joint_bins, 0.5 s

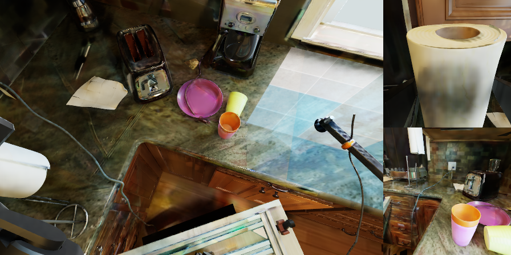R joints 45 91 119 -39 0 0, 312 318 517, 69 70 -18, 71 -70 0, 75. Camera 149 2 758, 38 -11 -92, -29 -96 0

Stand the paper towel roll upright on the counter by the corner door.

113 123 76 177 129 129 191
